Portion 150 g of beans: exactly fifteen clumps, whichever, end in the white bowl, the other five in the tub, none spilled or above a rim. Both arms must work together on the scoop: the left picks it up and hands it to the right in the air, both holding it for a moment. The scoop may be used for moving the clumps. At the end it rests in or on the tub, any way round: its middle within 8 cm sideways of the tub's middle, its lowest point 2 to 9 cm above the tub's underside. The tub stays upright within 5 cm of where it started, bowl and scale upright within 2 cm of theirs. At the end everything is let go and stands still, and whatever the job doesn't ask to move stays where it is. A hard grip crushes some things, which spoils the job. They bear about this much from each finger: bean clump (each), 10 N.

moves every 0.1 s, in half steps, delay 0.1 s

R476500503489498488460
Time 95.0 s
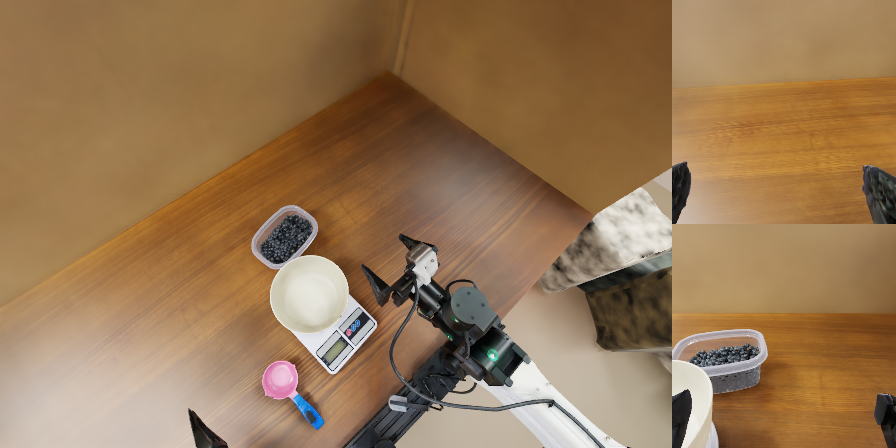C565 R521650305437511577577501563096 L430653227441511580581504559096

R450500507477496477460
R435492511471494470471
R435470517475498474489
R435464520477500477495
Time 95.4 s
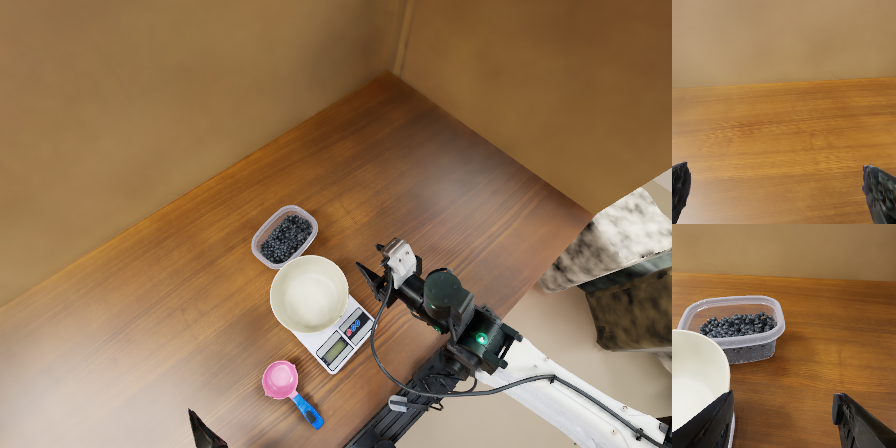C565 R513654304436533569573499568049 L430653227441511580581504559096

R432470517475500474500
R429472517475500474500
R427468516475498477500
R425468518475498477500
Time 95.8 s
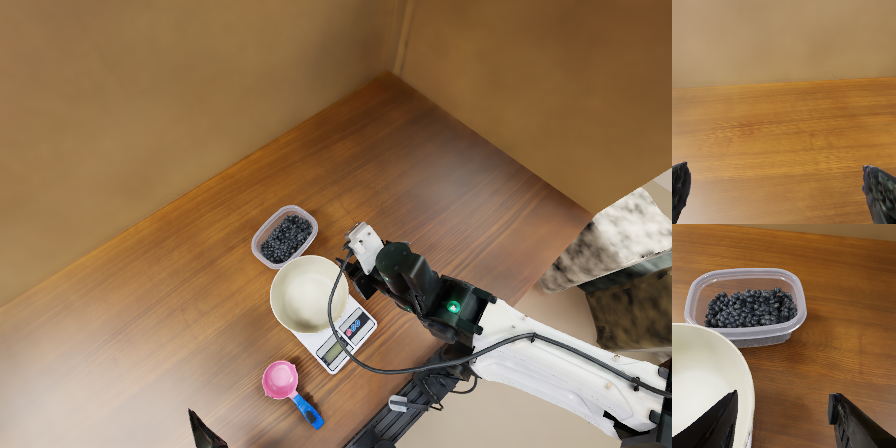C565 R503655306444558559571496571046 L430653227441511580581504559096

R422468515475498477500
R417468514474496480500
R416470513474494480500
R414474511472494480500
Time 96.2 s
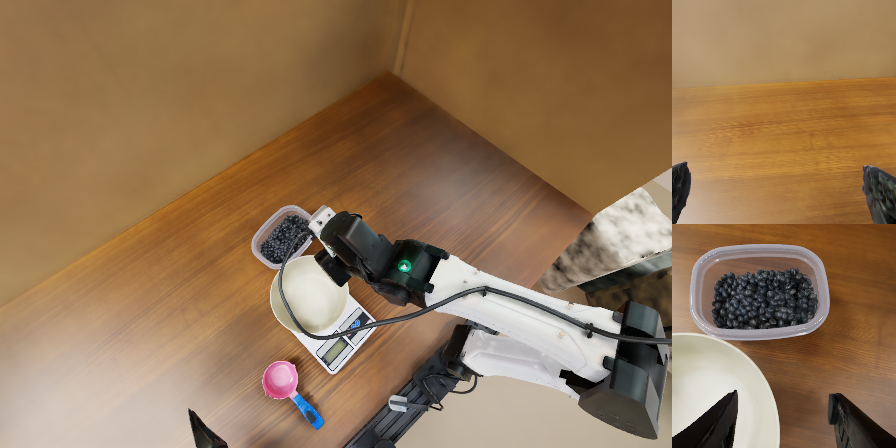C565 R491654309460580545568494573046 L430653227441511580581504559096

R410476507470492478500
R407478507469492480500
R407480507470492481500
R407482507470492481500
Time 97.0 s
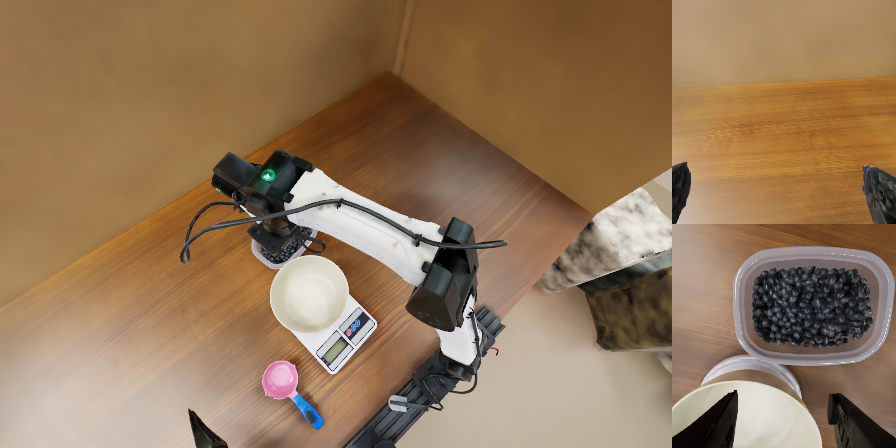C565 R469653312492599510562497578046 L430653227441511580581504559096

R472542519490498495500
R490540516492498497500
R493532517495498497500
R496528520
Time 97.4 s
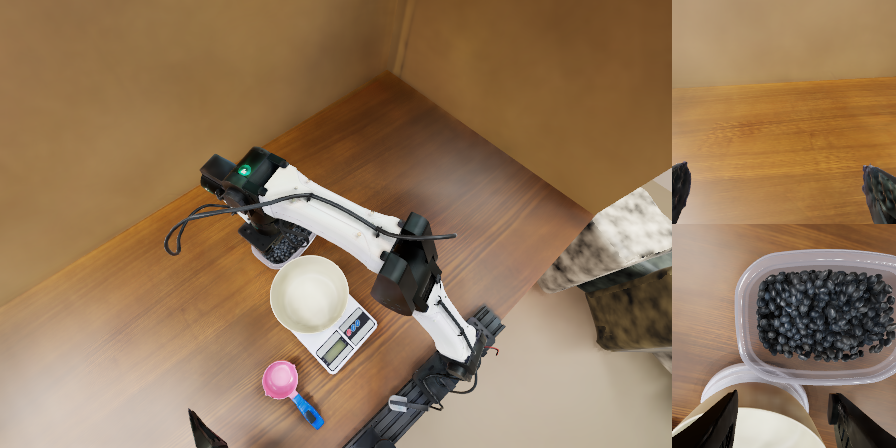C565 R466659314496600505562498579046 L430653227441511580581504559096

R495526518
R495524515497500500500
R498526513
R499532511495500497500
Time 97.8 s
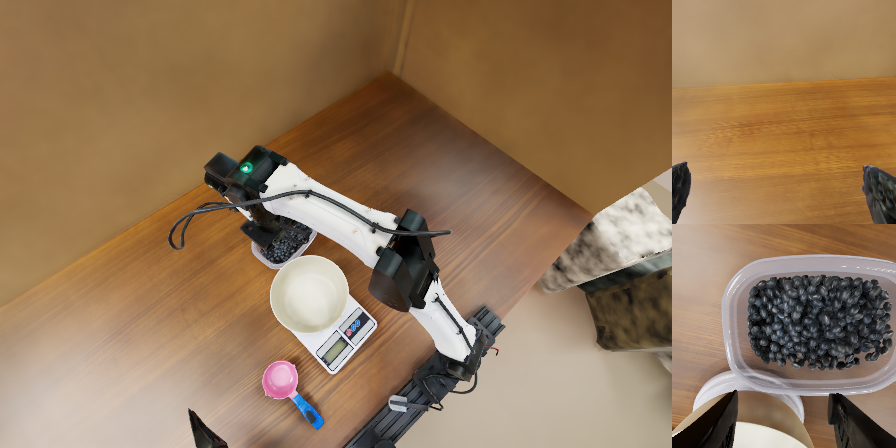C565 R466661316496600505562498578046 L430653227441511580581504559096

R498532510496498495500
R498532510
R497526508
R498520507
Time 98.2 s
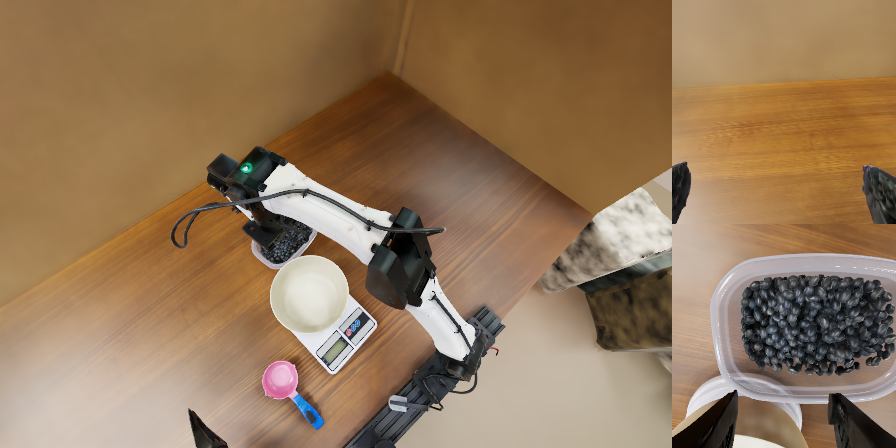C565 R466664317497600504562498579046 L430653227441511580581504559096

R501518504
R500518503
R500518503
R500518503
R500518503
R500518503
R500518503
R500518503
R498518504
R498518504
R498518504
R498518504
R498518504
R500514503
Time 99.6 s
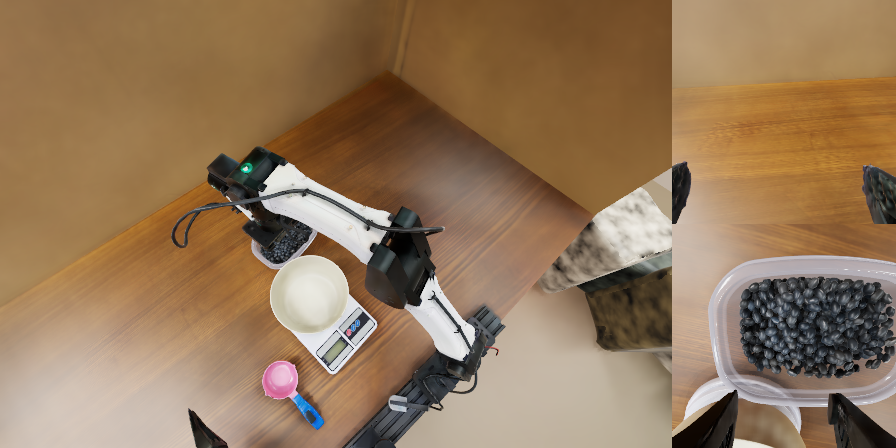C565 R466665317498600504562498579046 L430653227441511580581504559096

R498508501
hold
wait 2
R505504509
R512504516
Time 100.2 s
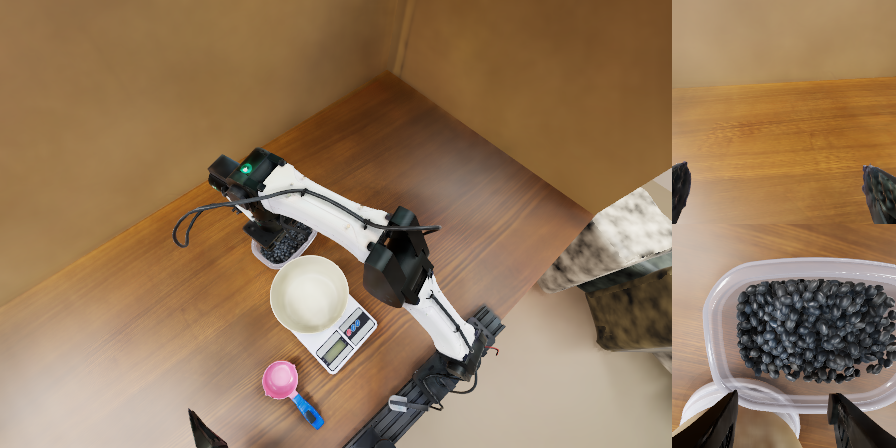C565 R466666317498600504561498579046 L430653227441511580581504559096

R516504521
R516506518
R512504514
R509504511
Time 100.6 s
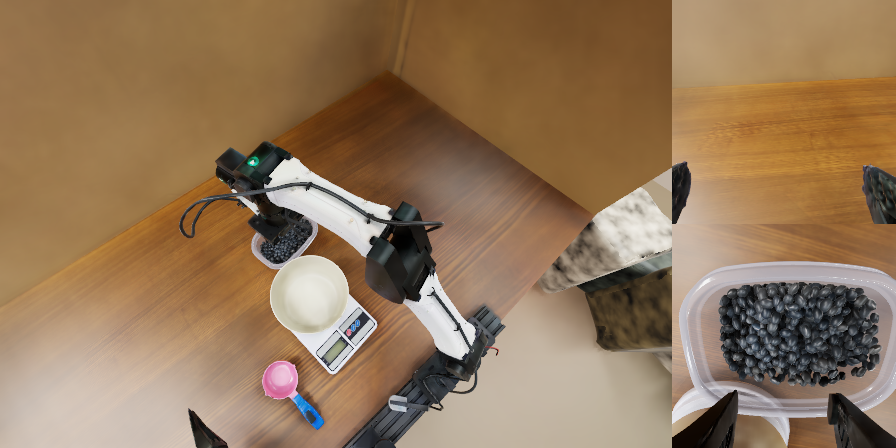C565 R469666321498600504562499578046 L430653227441511580581504559096

R509502511
R509502511
R507504508
R503502503
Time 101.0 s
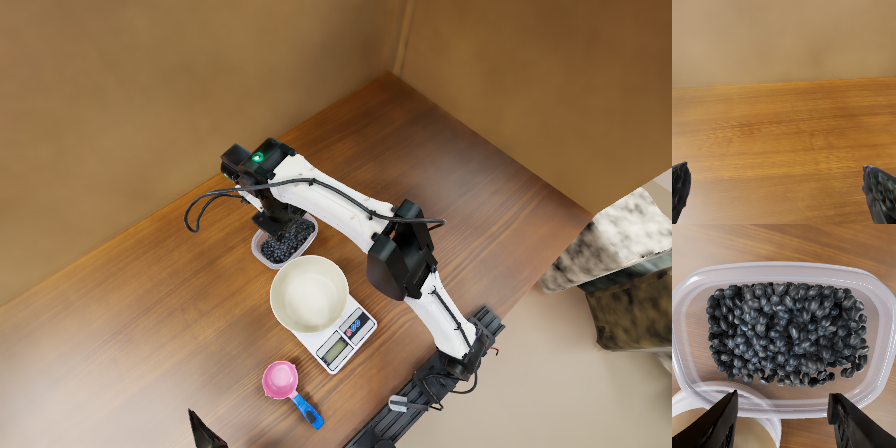C565 R470666323498600504562499579046 L430653227441511580581504559096

hold
hold
hold
R513520497494494490500
R527540498489486481500
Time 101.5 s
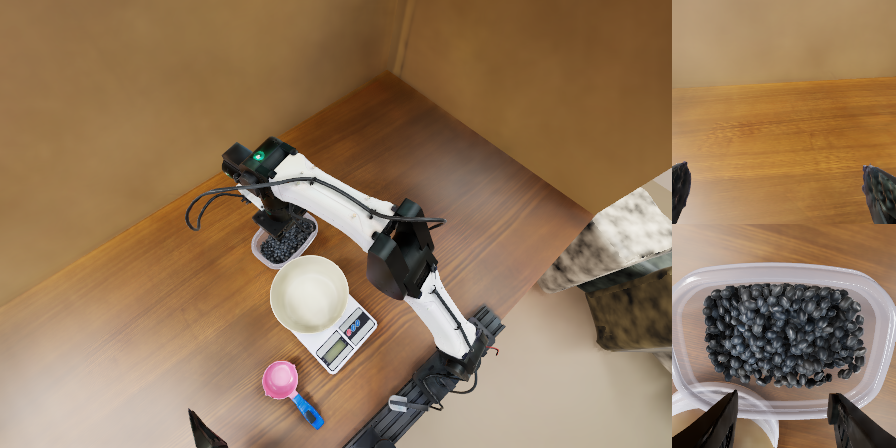C565 R470667323499600503561499579046 L430653227441511580581504559096

R531550499489482478500
R525540507494484484500
R517516507498488491500
R514512504499492493500
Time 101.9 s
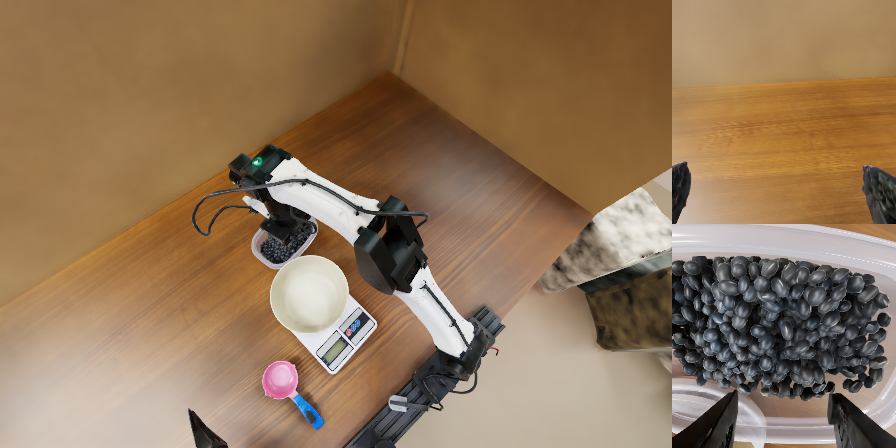C565 R474676323508600496555499584046 L430653227441511580581504559096

R514518504500494494500
R514524504499496493500
R511518504500498494500
R508514506
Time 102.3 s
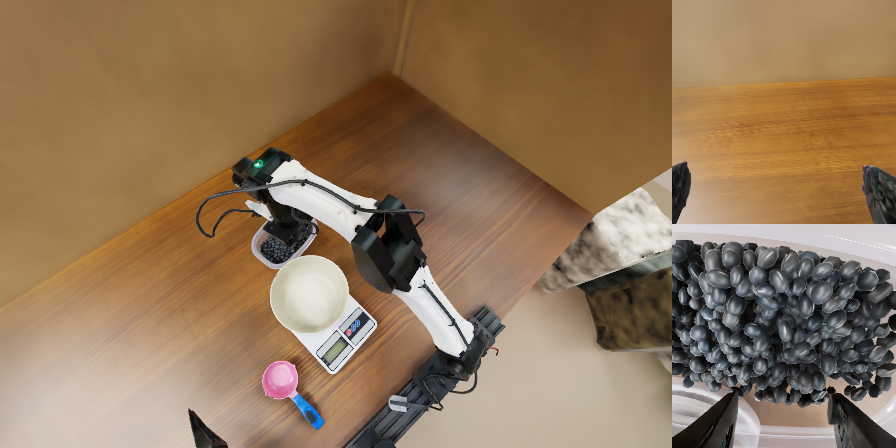C565 R475679322510599494553499585046 L430653227441511580581504559096

R508514506
R508516506
R508514506
R508512506502500496500
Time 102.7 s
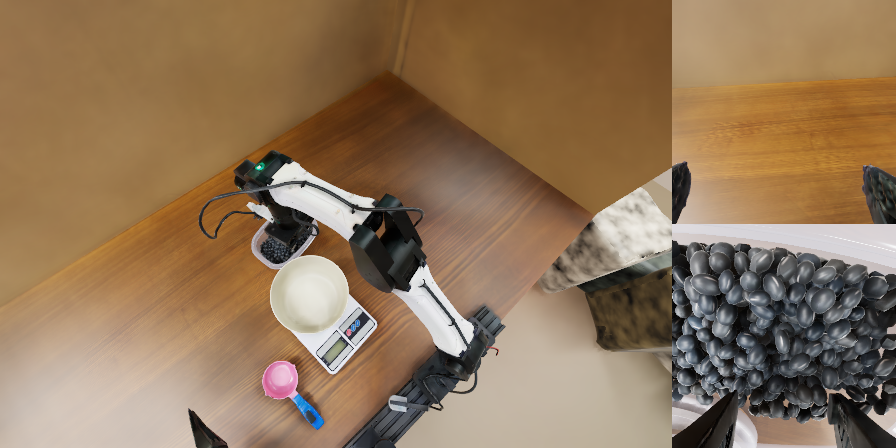C565 R475681323510599494553499585046 L430653227441511580581504559096

R508508503
R507504505
R507502505
R505500506
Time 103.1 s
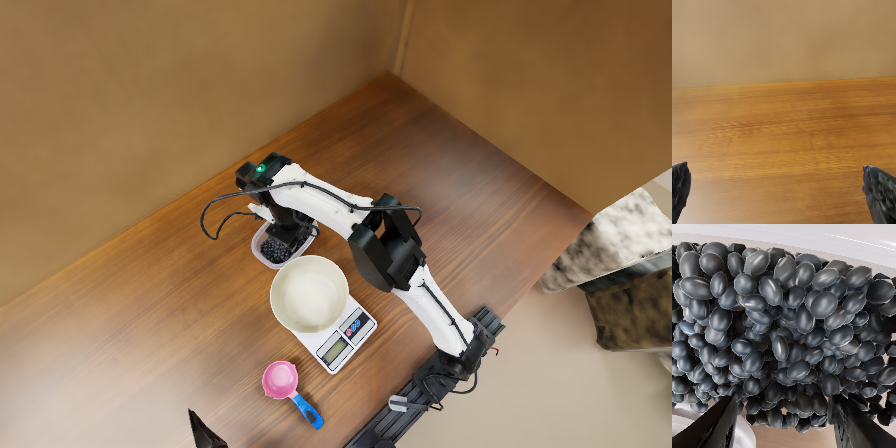C565 R476682323511599494553499585046 L430653227441511580581504559096

R505500506
R505500506
R505500506
R505498506
R505498506
R505498506
R505498506
R505498506
R504498505
R504498505
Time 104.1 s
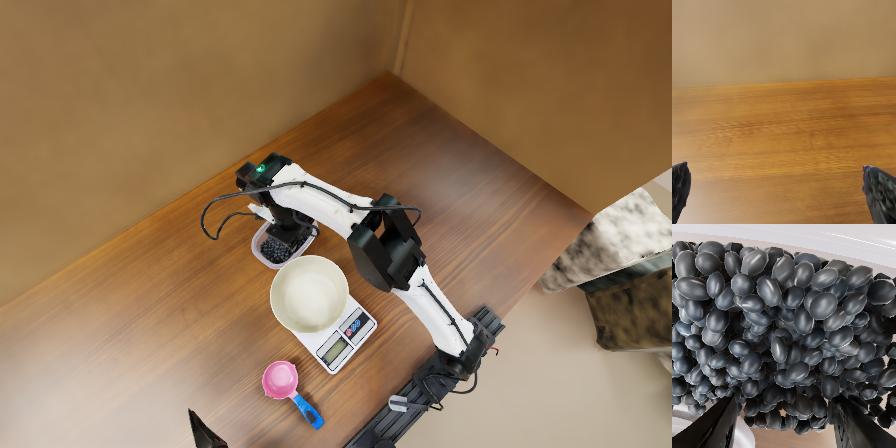C565 R476683323511599494553499585046 L430653227441511580581504559096

R503498503
hold
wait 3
R501504502
R501510502
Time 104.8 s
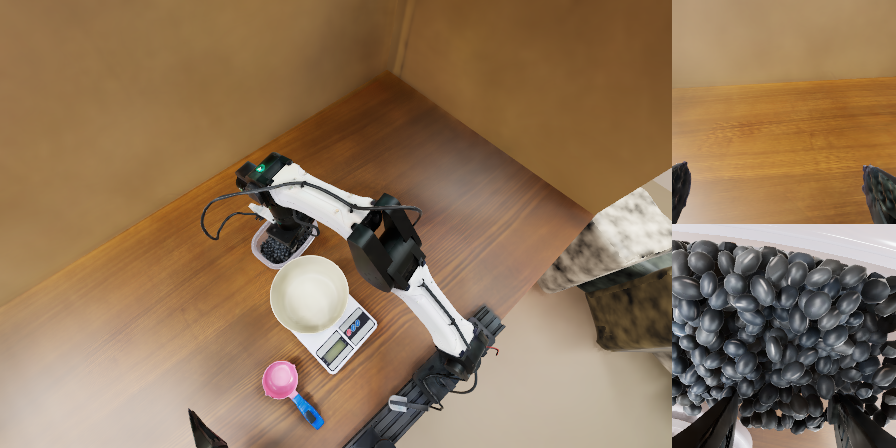C565 R476683323512599495553498585046 L430653227441511580581504559096

R501514502
R503518500
R502520499
R500516497
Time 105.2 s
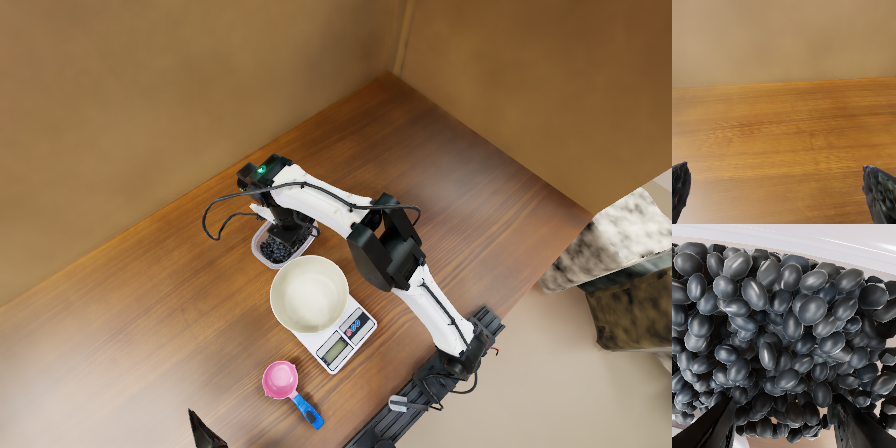C565 R477685324512599496553497585046 L430653227441511580581504559096

R499510496
R498508494500498500494
R498508494500498500494
R498506494
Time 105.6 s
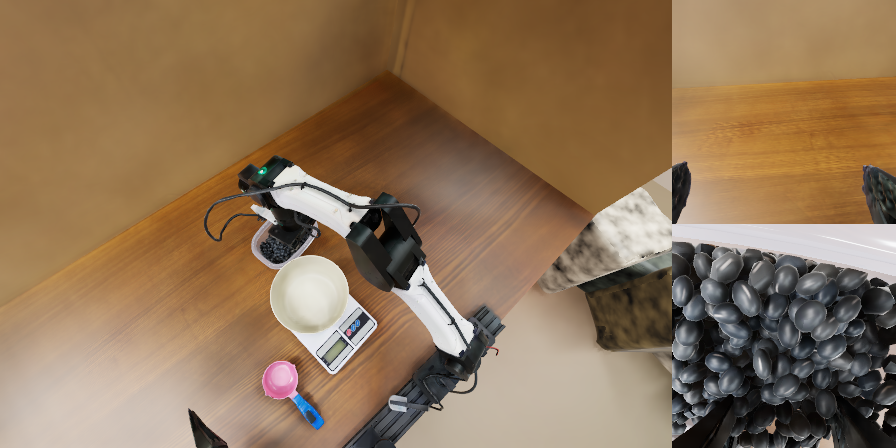C565 R477685324512599496553497585042 L430653227441511580581504559096

R497502497
R497502497
R497502497
R497502497
R497502497
R497502497
R497502497
R497502497
R497502497
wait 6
R502502499500500500505
R502502499500500500505
R502500499500500500496
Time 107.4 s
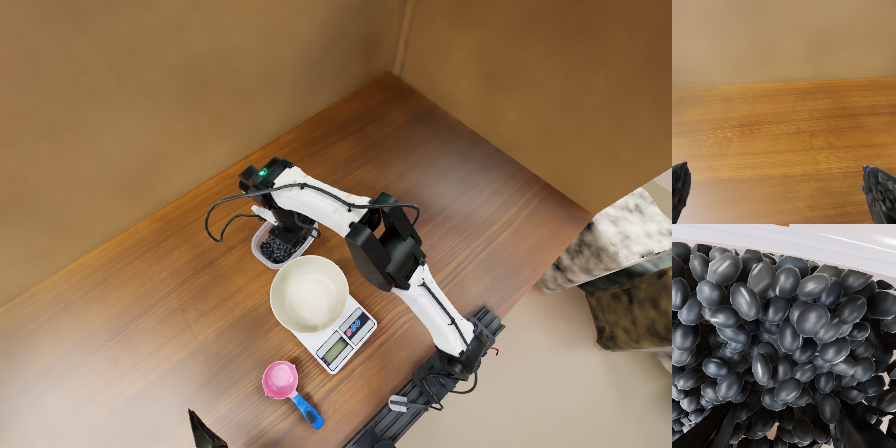C565 R477686324513599496553497585045 L430653227441511580581504559096

R499498498498500501494
R499496498
R499496498
R499496498
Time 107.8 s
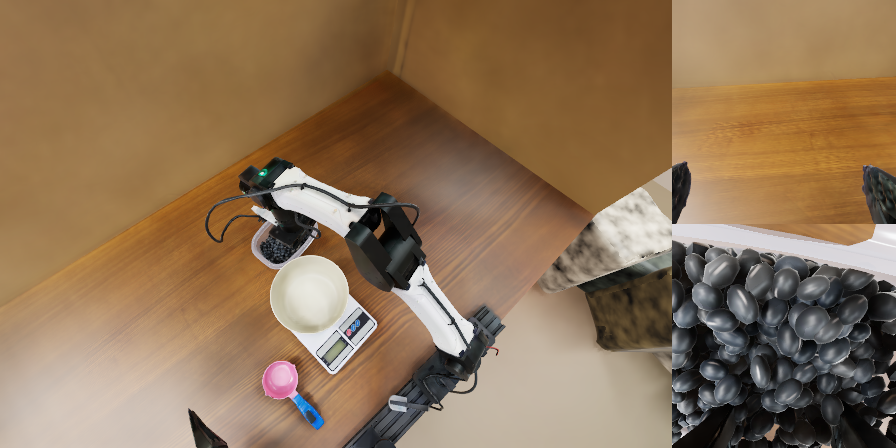C565 R477686324513599496553497585041 L430653227441511580581504559096

R499496498
R497496497
R497496497
R499496498
R499496498
R499496498
R499496498
R500496500
R500496500
R500496500
R499496498
R499496498
R499496498
R499496498
R500496500
R498496501
R498496501
R497496500
R497496500
R497496500
R498496501
R498496501
R497496500
R497496500
R494464502503500503500
R490432504504500505500
R483406507508506512500
R474396510511510519500
R474390501514518525500
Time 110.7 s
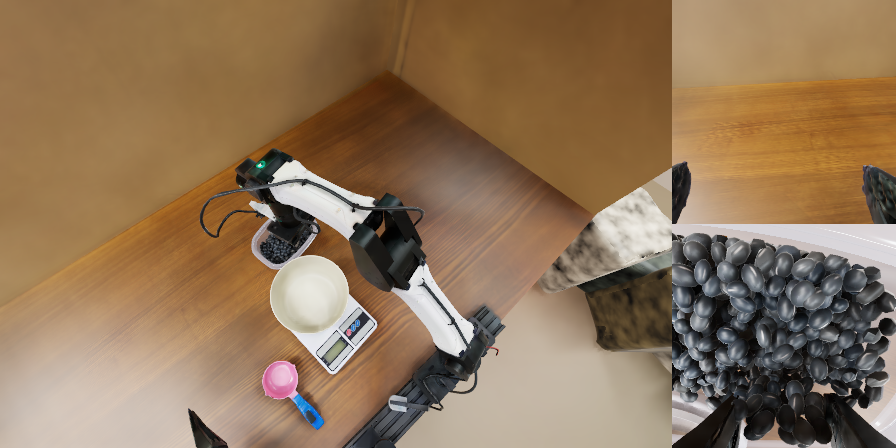C565 R477680324513599496553497585041 L430653227441511580581504559096

R472376498515526532500
R475392498514522531500
R480418499510514523500
R485448498508508515500
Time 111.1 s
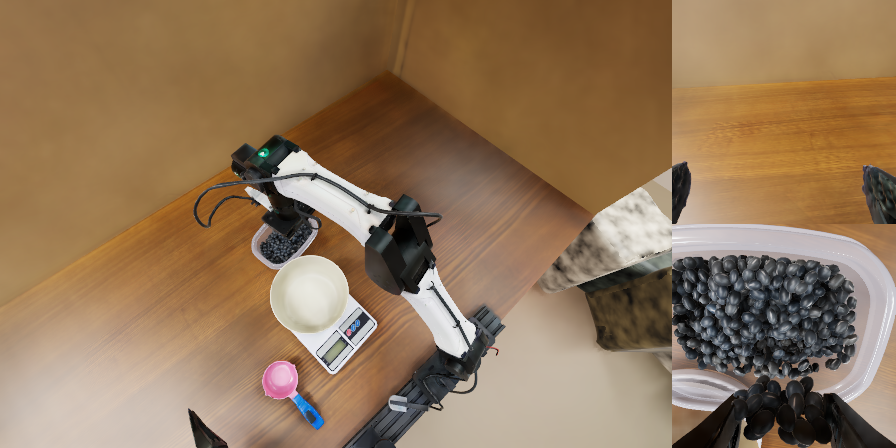C565 R475668324503600500561498580041 L430653227441511580581504559096

R487464498504506510500
R489464499505504509500
R489464499506504510500
R487464501506504510500
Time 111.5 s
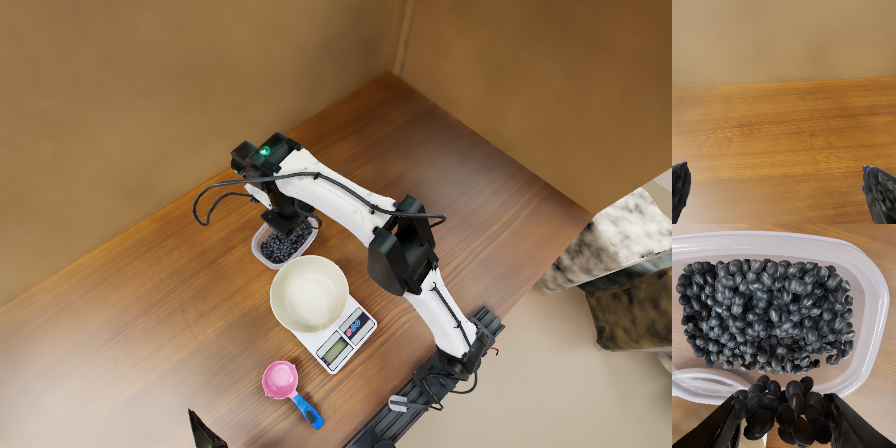C565 R475668324503600500562499579041 L430653227441511580581504559096

R490466498505502509500
R489466499505502509500
R489466499505502509500
R489466499505502509500
R489466499505502509500
R489464499505502509500
R489468499505502509500
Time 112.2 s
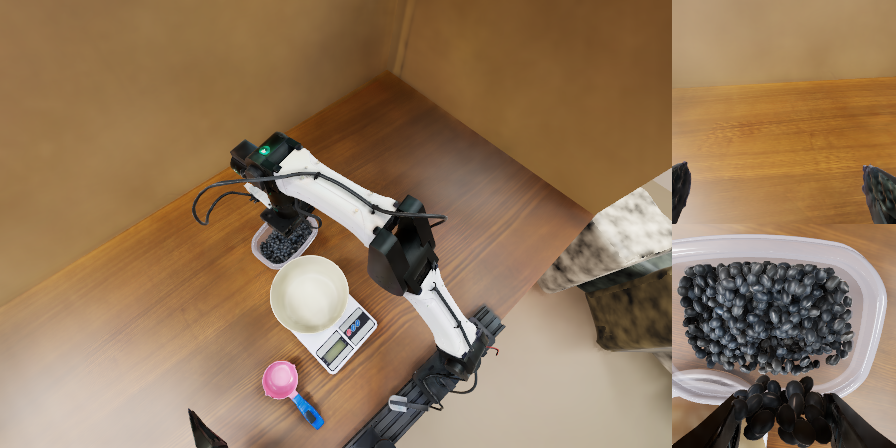C565 R474667324502600500562499578041 L430653227441511580581504559096

R490470498505502509500
R492472497504502507500
R495472497504502507500
R493472495504502507500
R493472495504502507500
R493472495504500507500
R493472495504500507500
R493472495504500507500
R495472497504500507500
R495472497504500507500
R493472495504500507500
R497452476504494507500
R501432456505490509500
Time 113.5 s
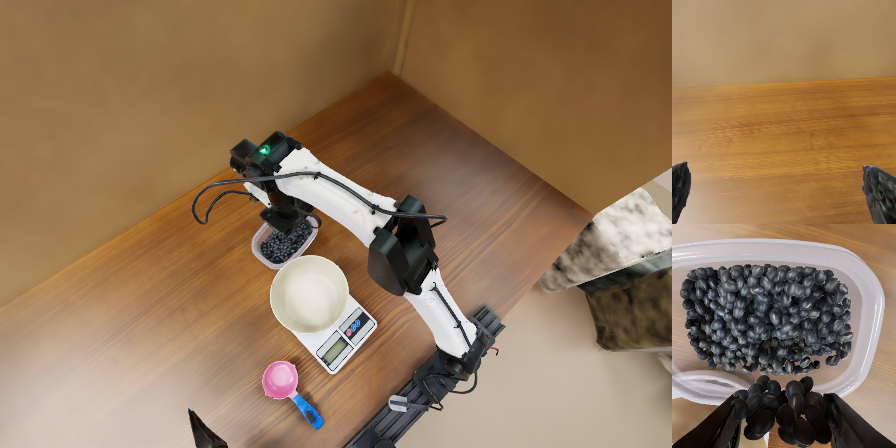C565 R474666324501600500562499578041 L430653227441511580581504559096

R504422435506484510500
R508424424505480509500
R511444419502478506500
R511464416503478503500
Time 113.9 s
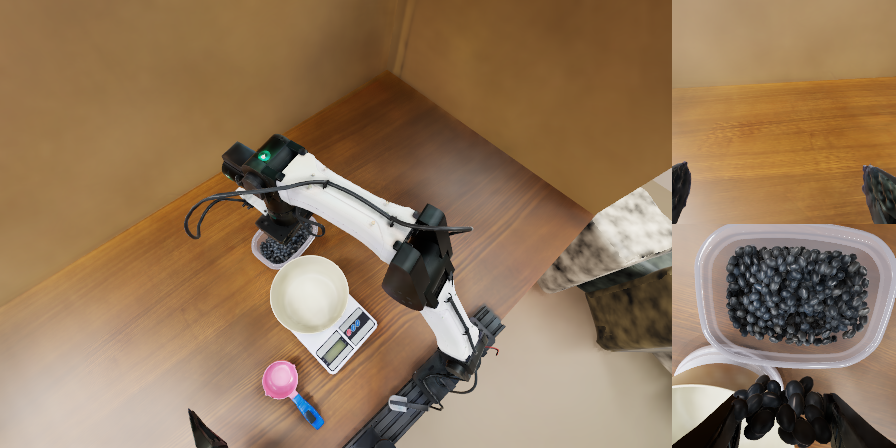C565 R475656314497600503555499583041 L430653227441511580581504559096

R513476412500478500500
R509476413501478504500
R508474416502478506500
R510474417502478506500
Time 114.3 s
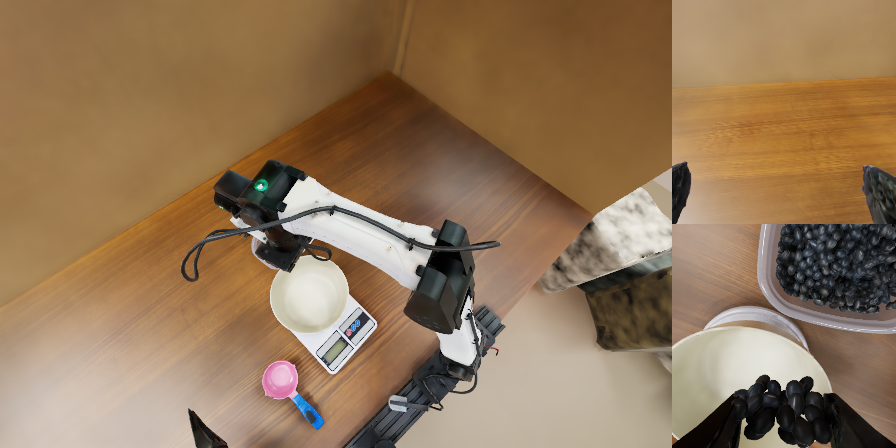C565 R477654299499600502545499589041 L430653227441511580581504559096

R509480423501480504500
R507490430501482504500
R507516454500488503500
R507538475500494500500
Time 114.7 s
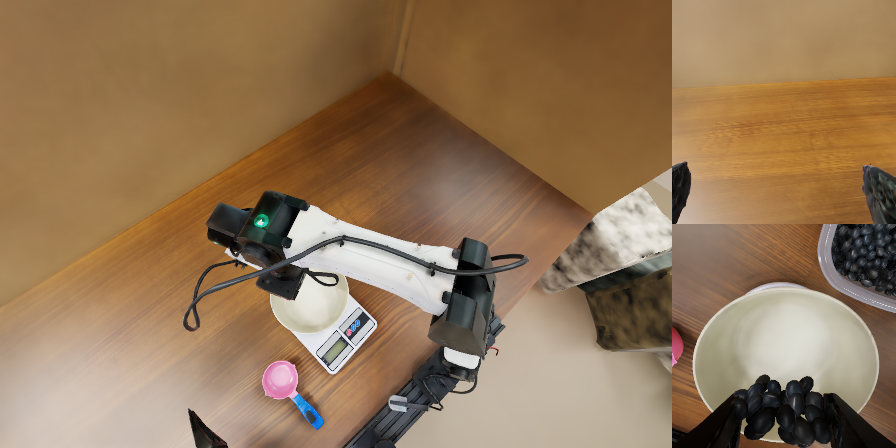C565 R477654289498600502536499593041 L430653227441511580581504559096

R510556496499500498500
R511566504499502496500
R512566508499504496500
R511560509499504496500
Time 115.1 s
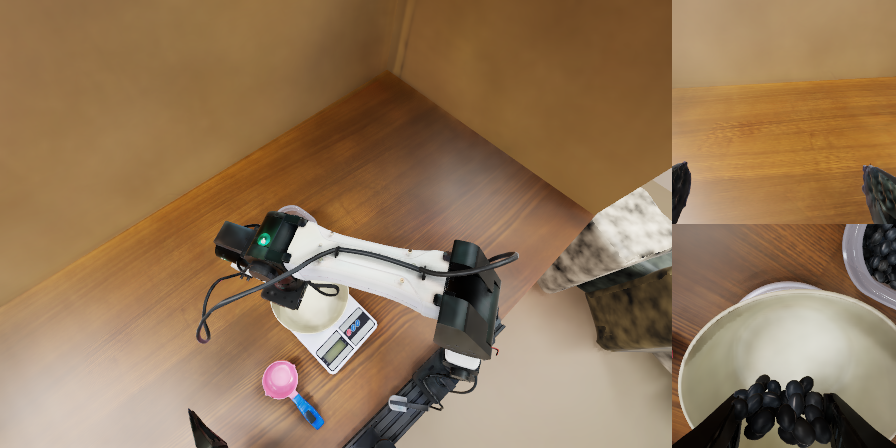C565 R478665287498600502535499594041 L430653227441511580581504559096

R511554509498504494500
R511540509498504494500
R509540508498504494500
R509540508498504494500
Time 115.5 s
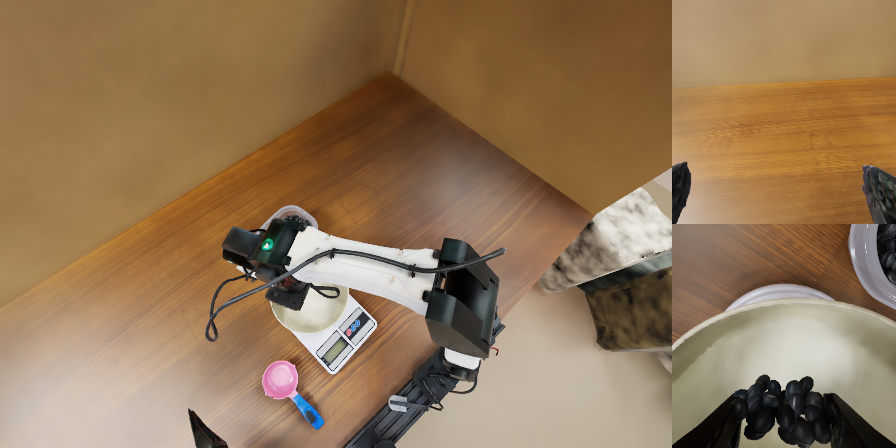C565 R478670288499600502536499593041 L430653227441511580581504559096

R509542508498504494500
R509540508498504494500
R510536505498502494500
R510534505498502494500
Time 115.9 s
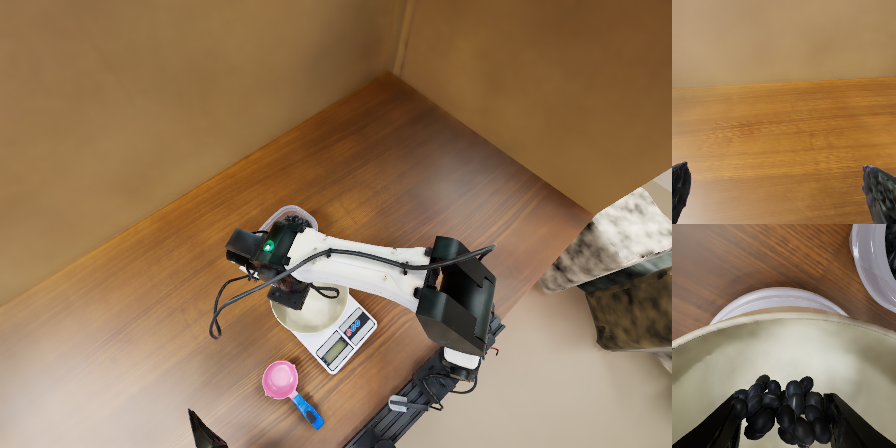C565 R478674289500600501537499593041 L430653227441511580581504559096

R510534505498502494500
R508534506498504494500
R510528505498502494500
R508522503498502494500
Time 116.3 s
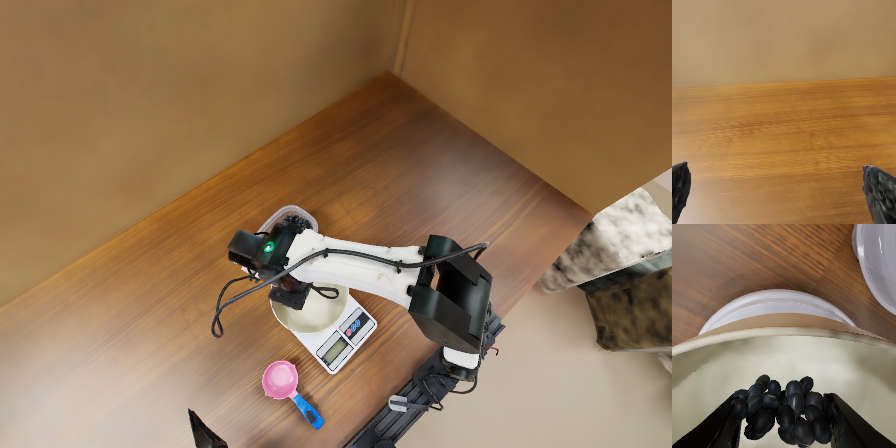C565 R478676289500600501537499593041 L430653227441511580581504559096

R508518503
R507516502
R507516502
R507514502
R507514502
R507514502
R507514502
R507514502
R507514502
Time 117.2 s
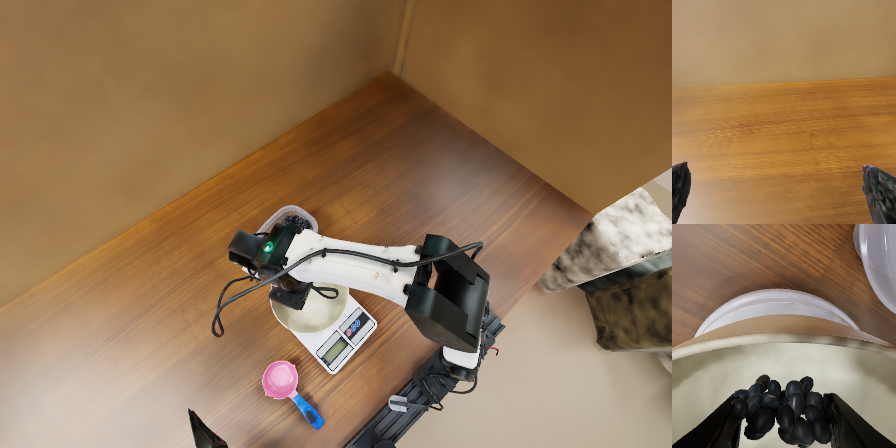C565 R479677289501600501537499593040 L430653227441511580581504559096

R507510502
R503506500
hold
hold
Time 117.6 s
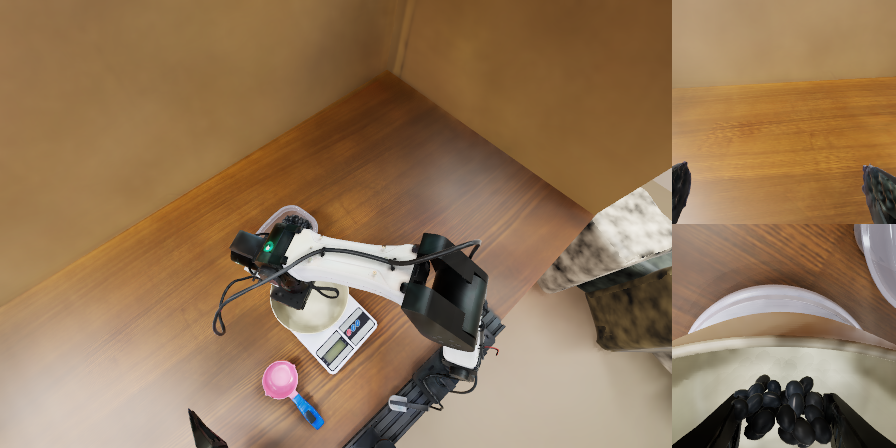C565 R480678290503600500538499593040 L430653227441511580581504559096

hold
R500502500500500500505
R500502500500500500505
hold
hold
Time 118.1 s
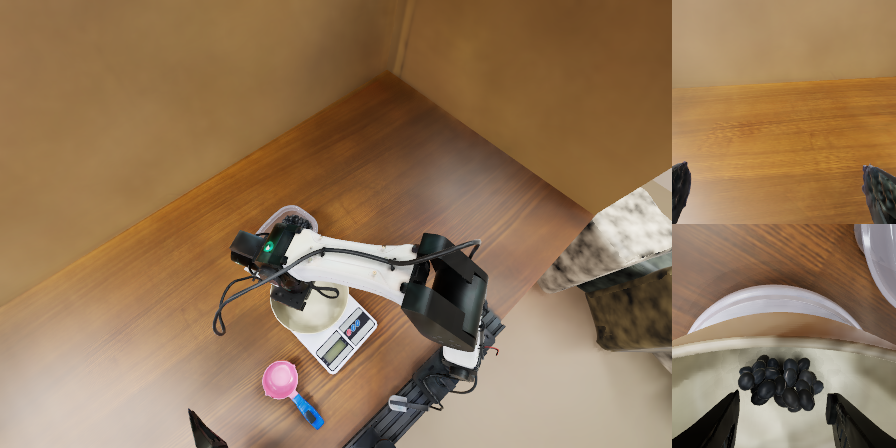C565 R480678290503600500538499593045 L430653227441511580581504559096

hold
hold
R500456500
R500410500
R488370508502502506500
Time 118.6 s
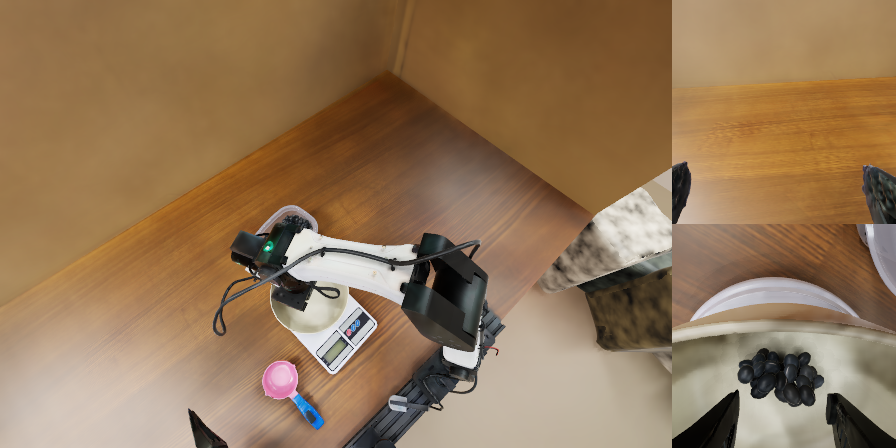C565 R481676289506600499538499593045 L430653227441511580581504559096

R473354515506502513500
R468378531506508516500
R463408546507514517500
R462450563506520513500
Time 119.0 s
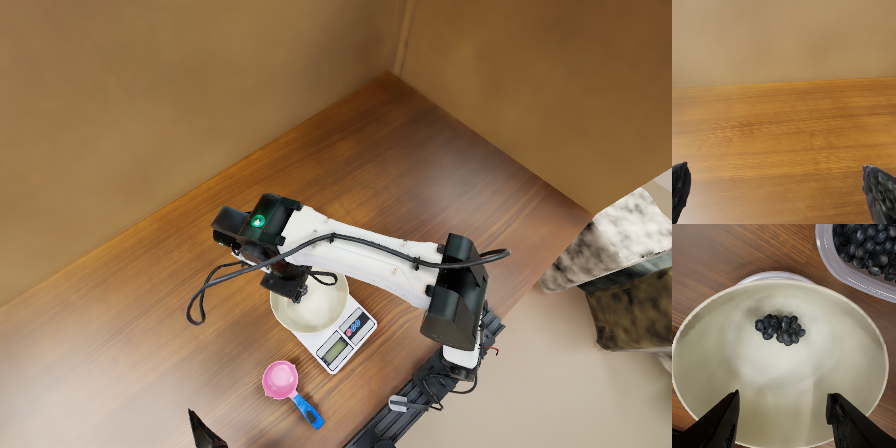C565 R478655293501600501540499592045 L430653227441511580581504559096

R461478568505524512500
R460488572505528512500
R458486574505528512500
R463492567505526512500
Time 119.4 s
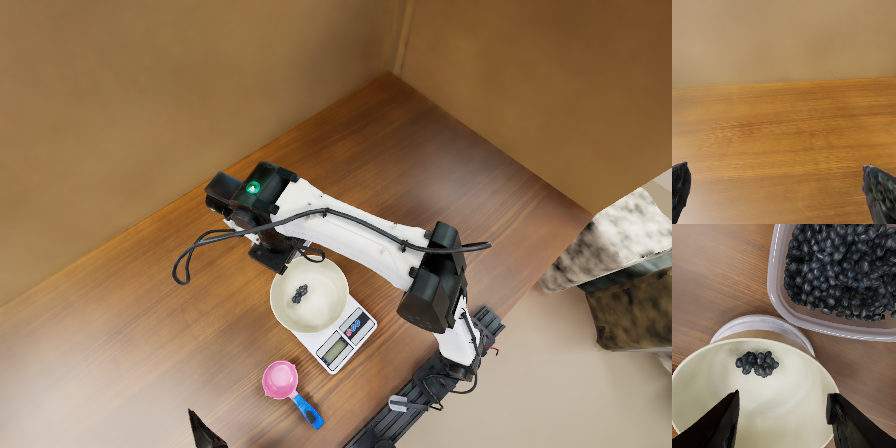C565 R471654305496600503552499586045 L430653227441511580581504559096

R470502563502524509500
R484518549500518503500
R493526538499512498500
R498528525499508498500
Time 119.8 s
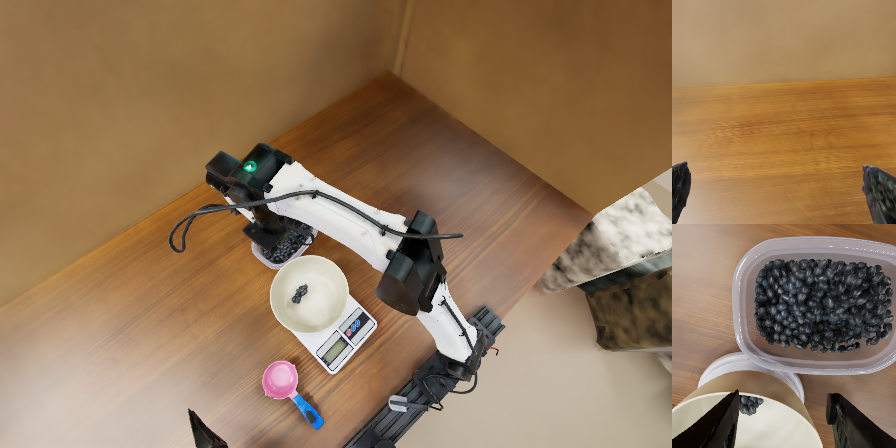C565 R469659314497600503560499580045 L430653227441511580581504559096

R497520521500504500500
R499516517
R503518513499502498500
R504520510
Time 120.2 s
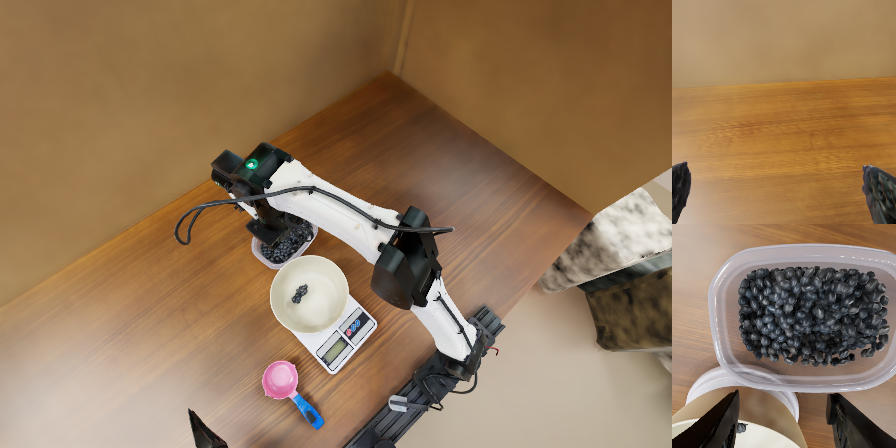C565 R469662317497600503562499579045 L430653227441511580581504559096

R504520507496500495500
R502518506
R502518506
R501512507499500498500
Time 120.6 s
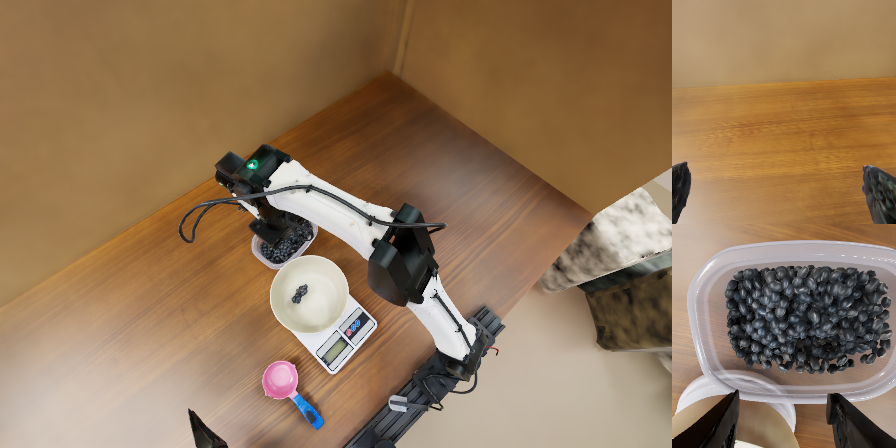C565 R469666318499600501563499578045 L430653227441511580581504559096

R501506504
R500504503
hold
hold
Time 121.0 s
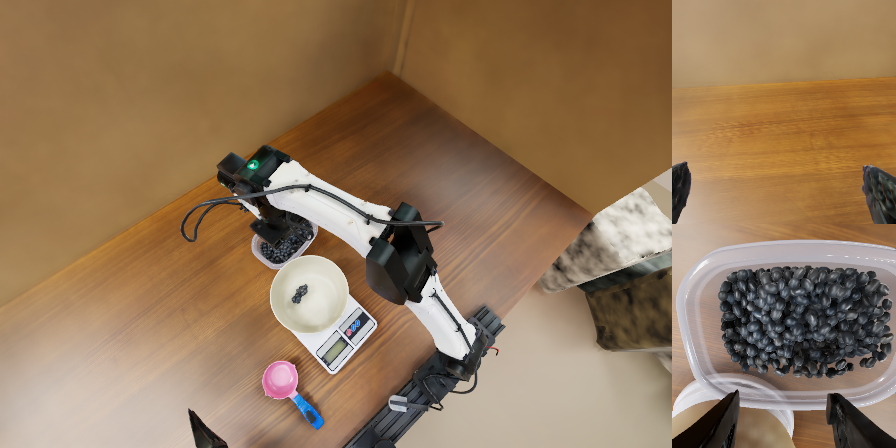C565 R470667318500600501563499578045 L430653227441511580581504559096

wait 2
R507514520505492493500
R516528539508484488500
R521540551512480484500
R521536554515480484500
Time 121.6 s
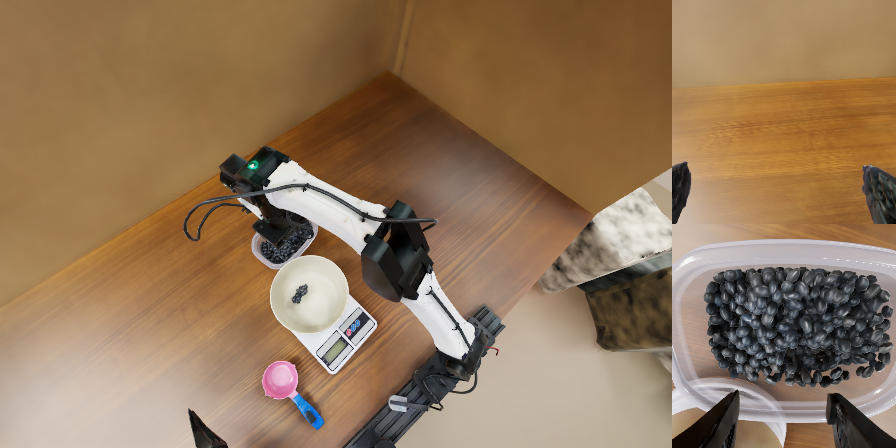C565 R472673322505600501559496581045 L430653227441511580581504559096

R513520542515484490500
R509518532512488492500
R505518524509492495500
R509524519506494495500
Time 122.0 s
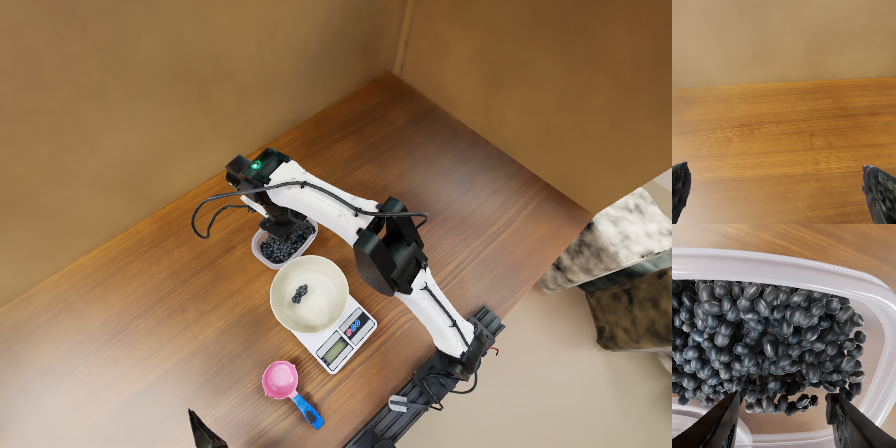C565 R473676327508599506553491584045 L430653227441511580581504559096

R511522512505496493500
R511522506503496495500
R510520505503498495500
R511520504
